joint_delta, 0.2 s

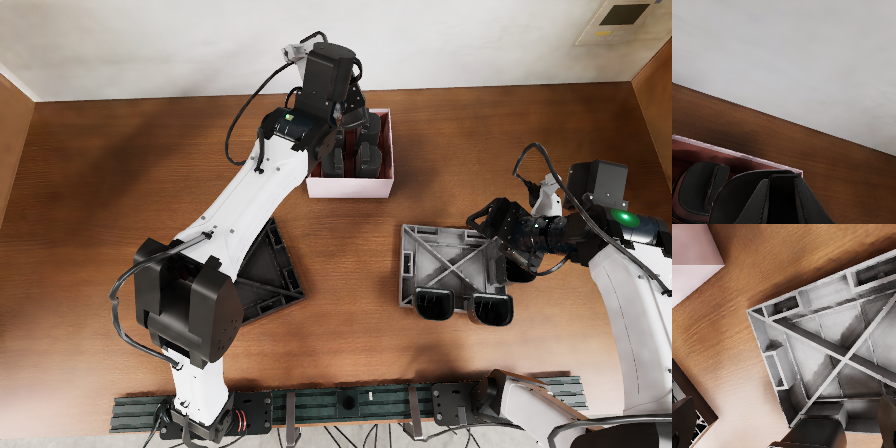R joints -16 76 59 -57 -26 19, 282 -255 173, 33 37 -87, -42 -76 -49, 86. L joints -28 118 106 -19 -13 -40, 551 1 269, 84 -19 -50, 7 -88 47, 11. Camera 66 22 794, 37 -1 -93, -4 -100 -1

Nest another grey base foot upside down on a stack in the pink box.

R442443428542673238499 L484630689383418693489
